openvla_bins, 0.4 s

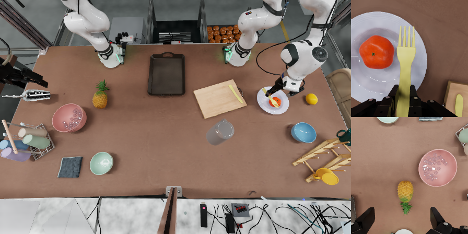R -575 -128 558, 1 22 97, -100 4 1, 89. L 629 -153 910, 2 34 94, -89 43 -14, 21. Camera 930, -2 -33 -94

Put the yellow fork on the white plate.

128 128 128 128 128 128 255 130 136 151 128 128 128 1
